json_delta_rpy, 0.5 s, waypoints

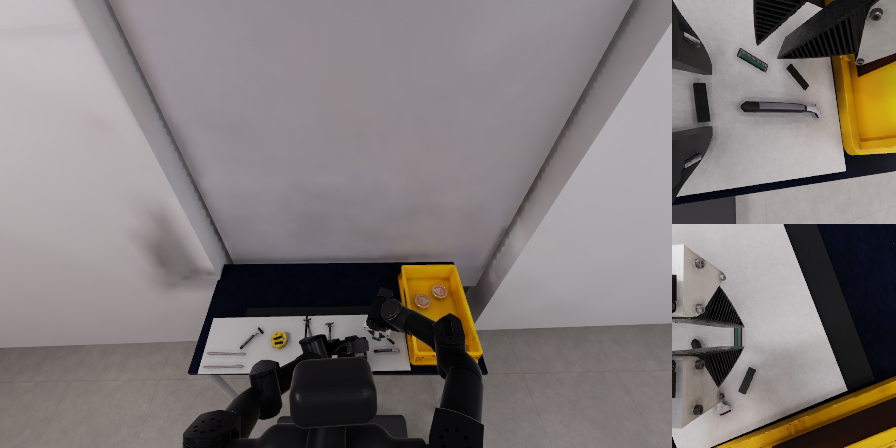R 529 -172 61, 16 -6 -98, -35 -94 0, 22. L 468 -115 23, 27 -61 -74, -96 -10 -27, 48. Camera -55 -47 1398, 69 4 -73, 2 -100 -4

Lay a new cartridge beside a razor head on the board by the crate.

{"right": {"position": {"x": 0.0, "y": -0.1, "z": 0.0}, "grip": 0.28}, "left": {"position": {"x": -10.6, "y": 24.9, "z": 28.6}, "rotation": {"roll": 0.1, "pitch": 0.0, "yaw": 0.0}, "grip": 0.60}}
